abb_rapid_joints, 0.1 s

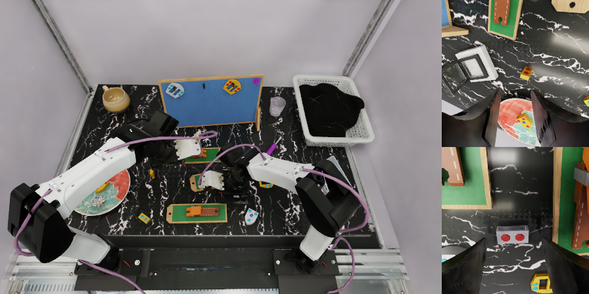R joints 42 100 59 -40 -12 -51, 224 -96 26, -1 26 -97, 100 6 0, 65. L joints -34 86 72 -51 -4 46, 296 150 162, 39 -18 -90, -91 -22 -35, 35. Camera -124 -21 889, 54 -2 -84, 0 -100 2
T_ROB_R: MoveAbsJ [41.5,100.0,59.0,-39.9,-12.1,-51.0], vmax, fine, tool0;
T_ROB_R: g_MoveTo 64.7;
T_ROB_L: MoveAbsJ [-33.9,85.8,72.3,-51.5,-3.9,45.9], vmax, fine, tool0;
T_ROB_L: g_MoveTo 35.5;

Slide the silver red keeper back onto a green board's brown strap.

T_ROB_R: MoveAbsJ [41.8,101.0,58.2,-38.5,-11.7,-51.0], vmax, fine, tool0;
T_ROB_L: g_MoveTo 35.9;
